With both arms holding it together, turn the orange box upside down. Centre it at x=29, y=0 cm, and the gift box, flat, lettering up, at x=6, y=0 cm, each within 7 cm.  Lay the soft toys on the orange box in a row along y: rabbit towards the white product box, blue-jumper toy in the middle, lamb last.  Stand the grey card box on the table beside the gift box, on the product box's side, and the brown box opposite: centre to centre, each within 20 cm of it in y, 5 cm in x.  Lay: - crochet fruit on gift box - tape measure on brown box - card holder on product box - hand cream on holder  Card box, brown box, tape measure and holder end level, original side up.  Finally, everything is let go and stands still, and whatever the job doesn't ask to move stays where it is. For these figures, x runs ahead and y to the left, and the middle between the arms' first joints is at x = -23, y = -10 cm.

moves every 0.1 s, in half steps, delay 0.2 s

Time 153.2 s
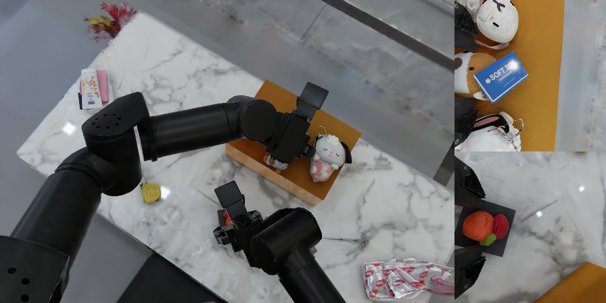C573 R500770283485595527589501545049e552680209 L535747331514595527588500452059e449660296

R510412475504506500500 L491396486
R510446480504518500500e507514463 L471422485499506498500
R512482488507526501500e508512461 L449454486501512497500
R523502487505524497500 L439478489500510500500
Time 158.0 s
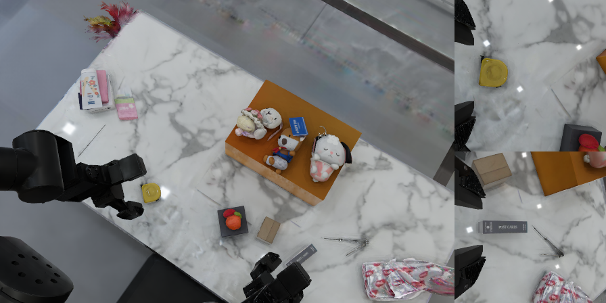C573 R533755253545582535561501421049e532688151 L438761302532594512535500406072e376628282

hold
R511518508 L504520505500506500500
R520538515 L510542506500514500500
R529546519 L518552505499512498500
R530548521 L518552505500510500500
R528546522 L518550505
R526542518 L520546506
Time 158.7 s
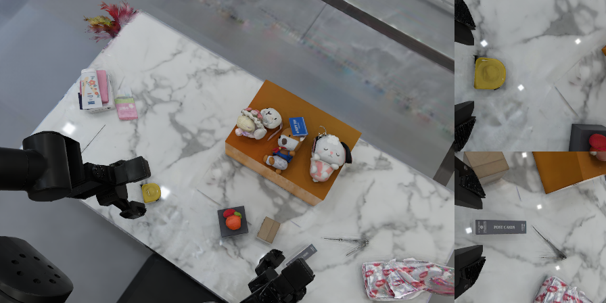C573 R537763256545582536561501421049e532689153 L440769303532594510528500404072e378635282

R524536518 L520542504
R523534516e522504527 L517536503
R514518511500500500460e520502519 L512520501499500498460
R505504506499498498460 L507506501499500498460
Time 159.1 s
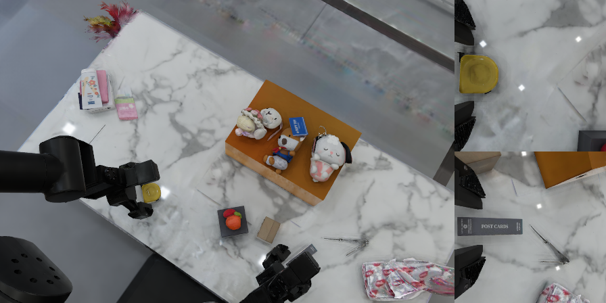C573 R542771259545582535561501421049e533690158 L443778304532594509526500404072e382643283

R497500504500500500460 L503500501500500500460
R497500504500500500477 L504500500500500500460
R497500504500500500478 L504500500500500500460
R499500503500500500478 L504500500500500500460
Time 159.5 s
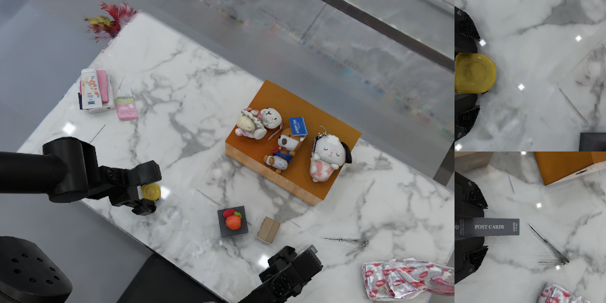C573 R543773260545582535561501420023e535690160 L443780304532594509526500404050e383645283

L504500500500500500460
R498474501 L504486500
R498450501 L504472500
R498440505 L504472505
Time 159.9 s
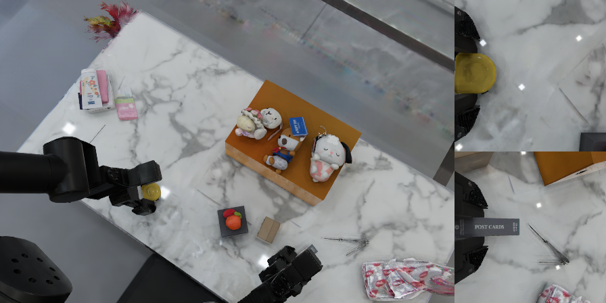C573 R543772260545582535560500420023e535690160 L443780304532594508526500403050e382645283

R498448505 L503480507
R500456504 L505486506
R499464503 L503488505
R501472502 L504488505
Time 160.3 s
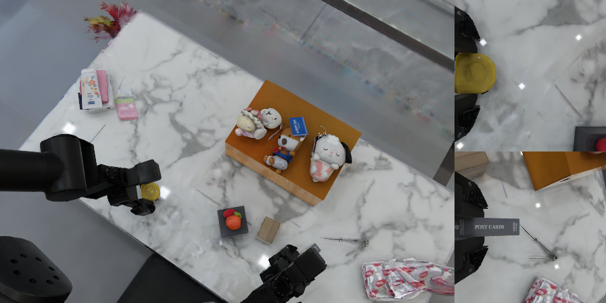C573 R543762260545582535560501420023e537690158 L443776304532594508526500403050e381642283

R500480500 L504492505
R500484500 L505496506
R500484500 L503498507
R500484500 L503498505
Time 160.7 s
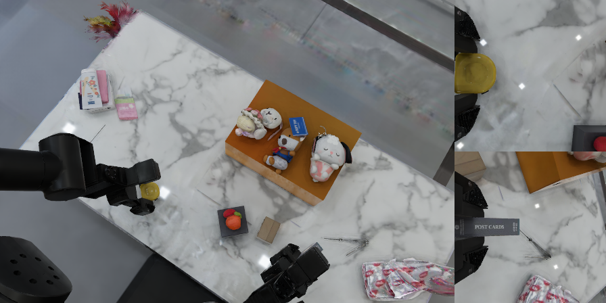C573 R543756260545582535561501420023e538689157 L443774304532594508526500403050e381641283

R500484500 L504498505
R500486500 L504498505
R500492500 L504498505
R500496500 L504498505
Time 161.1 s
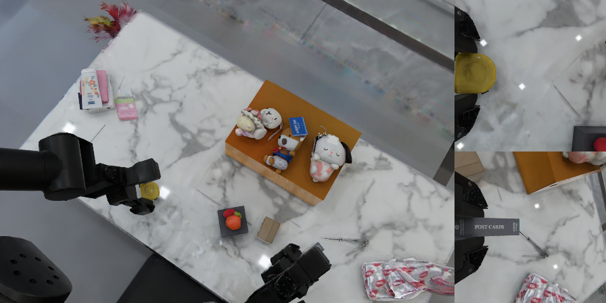C573 R543753260545582535561501420023e538689157 L443774304532594508526500403050e381641283

L504498505
L504498505
L504498503
L503498501
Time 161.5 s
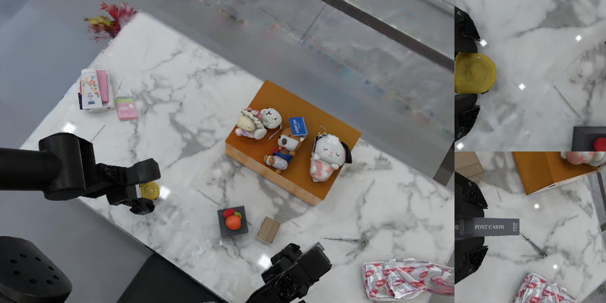C573 R543753260545582535561501420023e539689157 L443774304532594508526500403050e381641283

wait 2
R484486512500488500490
R465472523500478500490
R451470536502472499490
R442480541502468499490
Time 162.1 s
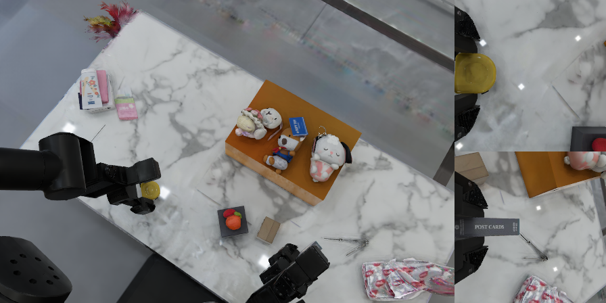C573 R540751261543582537565500424023e539689157 L443774304532594509526500404050e381641283

R455488530503478501490e493504519
R453492531503478501490e490506520
R444498535500472500490
R451498532500476500490
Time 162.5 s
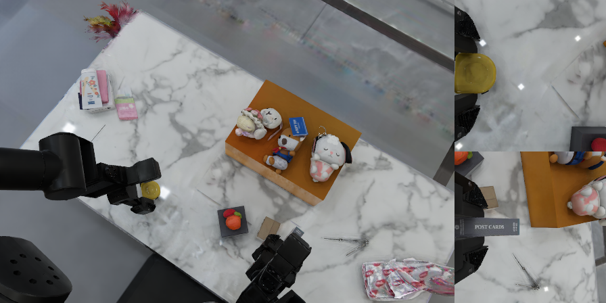C573 R530748268535582545578501437023e540690162 L444774304532594509526500404050e381641283

R452498534500476500490
R442500536500472500490
R448498536502476499490
R449498533502476499490
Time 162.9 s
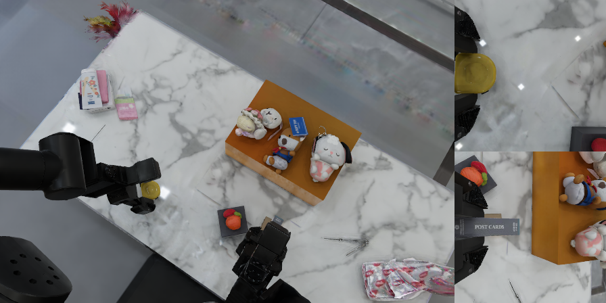C573 R519748274526582550588501453023e540691168 L444774304532594509526500404050e381641283

R442500536500472500490
R449498533500476500490
R452498534502476499490
R442500536502470499490e517492559
